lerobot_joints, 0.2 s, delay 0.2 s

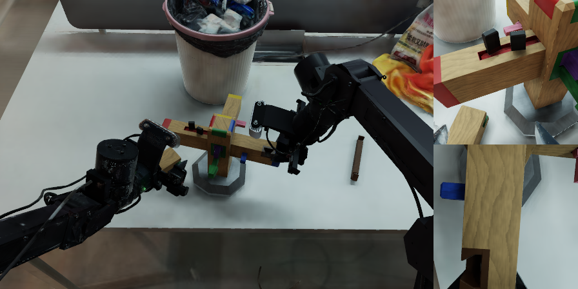R joints 19 115 109 -70 -18 -57, 400 -104 141, 7 35 -93, 98 -20 -1, 32. L joints -28 81 40 13 -1 4, 375 120 141, 79 -38 -48, -46 -89 -5, 64. Camera -2 12 716, 58 2 -81, 6 -100 2
{"right_j1.pos": 18.9, "right_j2.pos": 114.8, "right_j3.pos": 108.9, "right_j4.pos": -70.2, "right_j5.pos": -18.0, "right_j6.pos": -56.9, "right_grip.pos": 36, "left_j1.pos": -27.8, "left_j2.pos": 81.0, "left_j3.pos": 40.3, "left_j4.pos": 13.5, "left_j5.pos": -1.4, "left_j6.pos": 4.0, "left_grip.pos": 72}

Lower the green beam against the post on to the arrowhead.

{"right_j1.pos": 18.9, "right_j2.pos": 114.8, "right_j3.pos": 108.9, "right_j4.pos": -70.2, "right_j5.pos": -18.0, "right_j6.pos": -56.9, "right_grip.pos": 21, "left_j1.pos": -14.7, "left_j2.pos": 83.6, "left_j3.pos": 44.4, "left_j4.pos": 1.2, "left_j5.pos": 16.2, "left_j6.pos": 17.5, "left_grip.pos": 73}
